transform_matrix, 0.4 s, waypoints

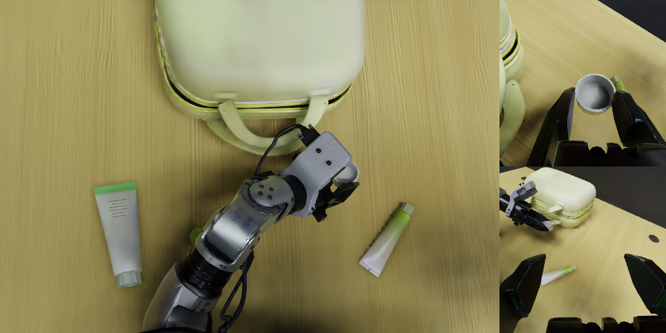R 181 -264 266, 81 43 -40, 51 -85 12, 82. L 316 -75 108, 34 -83 -43, -82 -49 29, 37. Camera 148 200 841, 23 -18 -96, -1 -98 19
right matrix: 0.284 0.513 0.810 0.181 0.302 -0.849 0.433 -0.264 0.910 0.122 -0.396 0.266; gripper: 0.082
left matrix: 0.456 -0.821 0.344 0.316 -0.256 -0.491 -0.833 -0.075 0.853 0.291 -0.434 0.108; gripper: 0.037

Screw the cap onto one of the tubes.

right matrix: -0.181 0.615 0.768 0.230 0.457 -0.639 0.619 -0.172 0.871 0.463 -0.165 0.270; gripper: 0.066
left matrix: 0.776 -0.613 0.150 0.314 0.126 -0.082 -0.989 -0.080 0.618 0.786 0.014 0.212; gripper: 0.000
